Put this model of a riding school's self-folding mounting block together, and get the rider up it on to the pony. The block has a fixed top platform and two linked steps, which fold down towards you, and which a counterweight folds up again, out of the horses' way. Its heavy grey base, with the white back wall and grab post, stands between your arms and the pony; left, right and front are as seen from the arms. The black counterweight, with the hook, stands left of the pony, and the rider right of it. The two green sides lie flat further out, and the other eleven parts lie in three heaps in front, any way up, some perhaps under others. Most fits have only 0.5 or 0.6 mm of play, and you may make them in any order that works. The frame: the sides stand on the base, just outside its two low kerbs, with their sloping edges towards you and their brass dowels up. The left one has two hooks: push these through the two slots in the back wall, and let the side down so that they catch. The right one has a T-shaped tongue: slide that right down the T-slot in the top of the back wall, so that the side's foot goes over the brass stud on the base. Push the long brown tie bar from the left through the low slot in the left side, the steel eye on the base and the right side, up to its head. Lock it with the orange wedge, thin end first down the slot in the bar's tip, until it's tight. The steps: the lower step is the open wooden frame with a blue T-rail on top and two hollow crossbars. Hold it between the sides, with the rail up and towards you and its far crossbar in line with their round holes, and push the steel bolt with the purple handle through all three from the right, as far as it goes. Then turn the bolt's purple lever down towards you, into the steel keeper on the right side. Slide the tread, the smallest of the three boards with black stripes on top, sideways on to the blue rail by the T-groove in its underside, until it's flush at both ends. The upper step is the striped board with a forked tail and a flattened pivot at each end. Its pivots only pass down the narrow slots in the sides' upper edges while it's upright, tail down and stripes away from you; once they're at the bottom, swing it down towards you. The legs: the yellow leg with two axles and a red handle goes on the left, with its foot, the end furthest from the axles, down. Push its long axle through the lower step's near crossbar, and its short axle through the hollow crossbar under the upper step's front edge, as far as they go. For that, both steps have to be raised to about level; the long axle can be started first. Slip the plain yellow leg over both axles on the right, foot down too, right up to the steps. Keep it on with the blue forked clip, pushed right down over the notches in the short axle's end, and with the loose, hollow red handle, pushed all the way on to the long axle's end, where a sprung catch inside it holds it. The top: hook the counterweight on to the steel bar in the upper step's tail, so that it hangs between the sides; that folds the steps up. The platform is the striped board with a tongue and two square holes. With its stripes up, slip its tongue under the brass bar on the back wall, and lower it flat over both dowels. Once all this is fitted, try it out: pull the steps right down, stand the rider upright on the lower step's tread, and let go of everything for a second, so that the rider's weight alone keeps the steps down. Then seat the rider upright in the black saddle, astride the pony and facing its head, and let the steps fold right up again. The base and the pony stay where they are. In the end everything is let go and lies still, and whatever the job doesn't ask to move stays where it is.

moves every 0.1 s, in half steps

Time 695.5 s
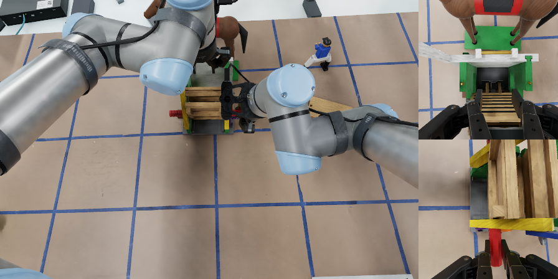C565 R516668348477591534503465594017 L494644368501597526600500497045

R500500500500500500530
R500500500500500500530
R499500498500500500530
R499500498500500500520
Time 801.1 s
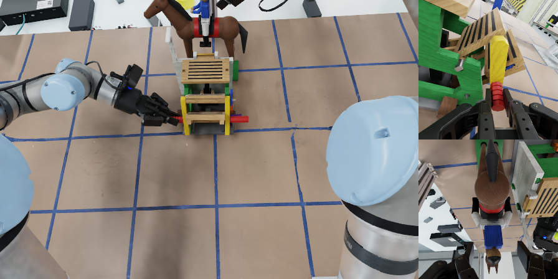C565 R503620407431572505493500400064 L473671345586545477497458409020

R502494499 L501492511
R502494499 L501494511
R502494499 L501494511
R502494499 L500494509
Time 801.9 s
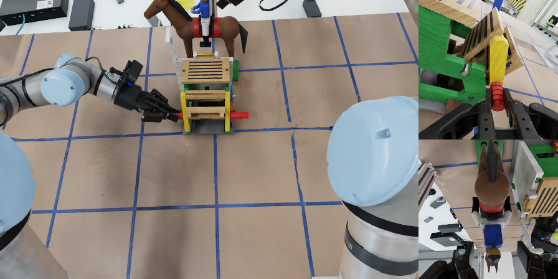C565 R503620407430572505493500400064 L473669347586545477497458409020

L502496508
L501498506
L501498506
L501498506
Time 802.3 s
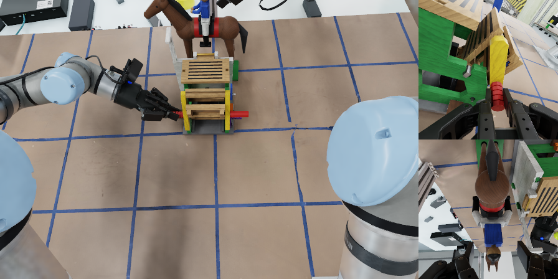C565 R503619407430572505493500400064 L473669348586545477497458409020

L500498504
L501498506
L501498506
L501498506
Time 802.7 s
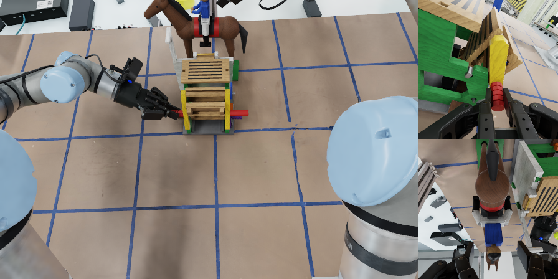C565 R503619407430572505493500400064 L473669349586545477497458409020

L500498504
hold
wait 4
R501504493497502499500
R501510477491508496500
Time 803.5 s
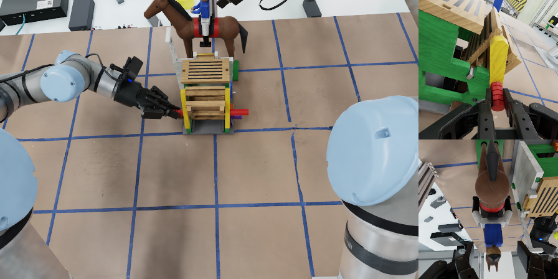C565 R504620407431572505493500400064 L473669349586545477497458409020

R502522451482518489500
R503532420473530485500
R505544387463540479500
R509556357457550476500
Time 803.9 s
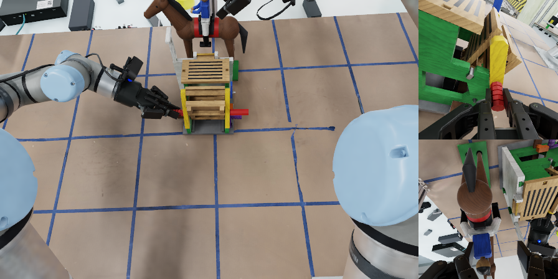C565 R504624399435576504482490402064 L473669349586545477497458409020

R514568334455556473500
R519574319455560473500
R525578313456560472500
R528574321462558473500
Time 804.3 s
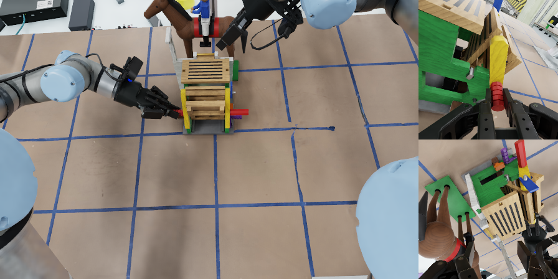C565 R506633378445583503458475413064 L473669349586545477497458409020

R526566343469550478500
R521550378477538483500
R514532419487526489500
R509518451492514493500
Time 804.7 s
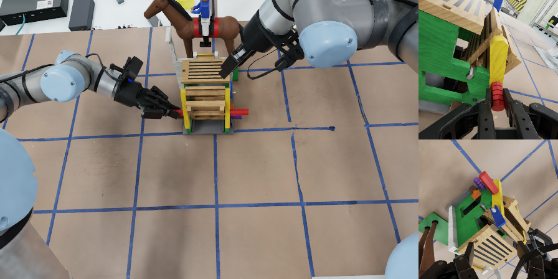C565 R509640363452588503441470425064 L473669349586545477497458409020

R504508475495508496500
R502502487
R502498495
R500496496
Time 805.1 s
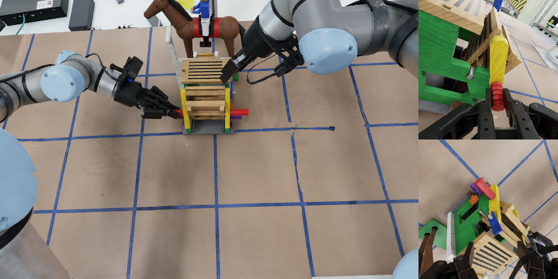C565 R509641361453588502439470426064 L473669349586545477497458409020

R499496498
R499496498
hold
hold
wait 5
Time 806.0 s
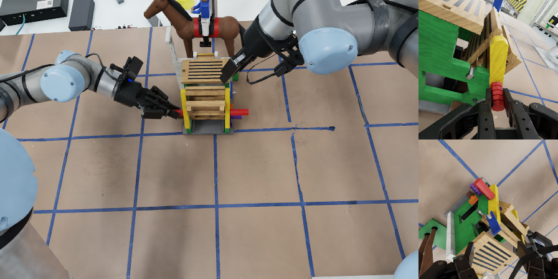C565 R509640360453588502439470427064 L473669349586545477497458409020

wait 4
R502502499498502501500
R504504495493510504500
R510508490483520507500
R516510484470534512500
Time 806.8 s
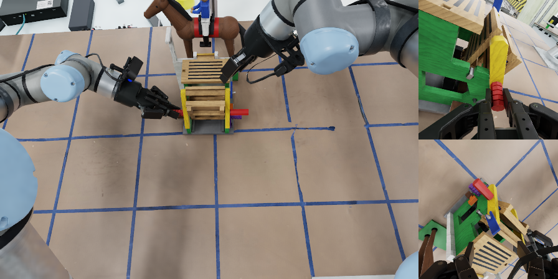C565 R510640360452588502437467430064 L473669349586545477497458409020

R524512477457548517500
R528512473445560520500
R533512470433572524500
R537510468424580524500
